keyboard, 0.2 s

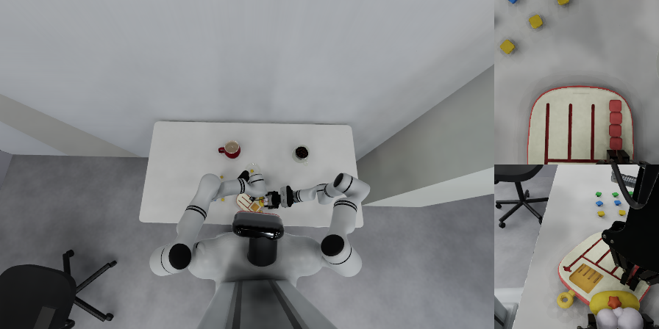R 103 1239 192, -70 71 0, 1 0 100, 52. L 45 1233 217, 4 100 0, 66 -2 75, 6. Camera 1264, 0 95 30, 100 0 0

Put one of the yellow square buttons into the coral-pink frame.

R> x6 L> a1 r11 s2 z22
